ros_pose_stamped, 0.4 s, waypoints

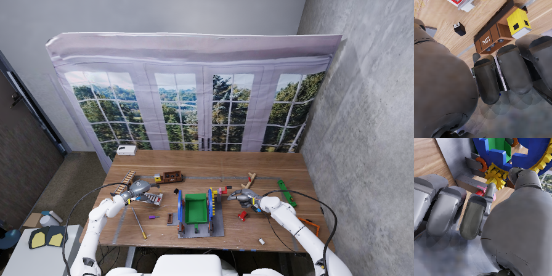R 486 -164 198, -17 89 -42, -62 24 75, 27, tips -72 -143 226, -70 -179 228, -35 -148 128, -15 -150 123, 1 -156 117. L 553 291 120, 15 -28 -95, 96 -20 21, 82, tips -69 124 221, -70 222 220, -27 155 120, -5 155 118, 13 161 109. Camera -129 -55 1312, 70 1 -71, 1 -100 -1
right_pose: {position: {x: 0.4859, y: -0.1643, z: 0.1980}, orientation: {x: -0.323, y: 0.779, z: 0.525, w: 0.112}}
right_gripper: {position: 0.0271}
right_thumb: {thumb_x: -0.0717, thumb_y: -0.1434, thumb_z: 0.2260}
right_index: {index_x: -0.0702, index_y: -0.1793, index_z: 0.2275}
right_middle: {middle_x: -0.0346, middle_y: -0.1476, middle_z: 0.1282}
right_ring: {ring_x: -0.0148, ring_y: -0.1498, ring_z: 0.1226}
right_little: {little_x: 0.0011, little_y: -0.1559, little_z: 0.1174}
left_pose: {position: {x: 0.5534, y: 0.2905, z: 0.1200}, orientation: {x: 0.774, y: 0.613, z: -0.027, w: 0.157}}
left_gripper: {position: 0.0822}
left_thumb: {thumb_x: -0.0688, thumb_y: 0.1237, thumb_z: 0.2207}
left_index: {index_x: -0.0699, index_y: 0.2216, index_z: 0.2203}
left_middle: {middle_x: -0.0272, middle_y: 0.1551, middle_z: 0.1199}
left_ring: {ring_x: -0.0051, ring_y: 0.1547, ring_z: 0.1177}
left_little: {little_x: 0.0132, little_y: 0.1609, little_z: 0.1089}

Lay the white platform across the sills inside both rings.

right_pose: {position: {x: 0.4941, y: -0.1831, z: 0.2134}, orientation: {x: -0.431, y: 0.773, z: 0.435, w: 0.165}}
right_gripper: {position: 0.0286}
right_thumb: {thumb_x: -0.0715, thumb_y: -0.1436, thumb_z: 0.2259}
right_middle: {middle_x: -0.0346, middle_y: -0.1477, middle_z: 0.1281}
left_pose: {position: {x: 0.5753, y: 0.3314, z: 0.0917}, orientation: {x: 0.781, y: 0.624, z: 0.023, w: 0.011}}
left_gripper: {position: 0.0839}
left_thumb: {thumb_x: -0.0686, thumb_y: 0.1242, thumb_z: 0.2208}
left_index: {index_x: -0.0696, index_y: 0.2209, index_z: 0.2204}
left_middle: {middle_x: -0.0271, middle_y: 0.1551, middle_z: 0.1199}
left_little: {little_x: 0.0132, little_y: 0.1610, little_z: 0.1088}
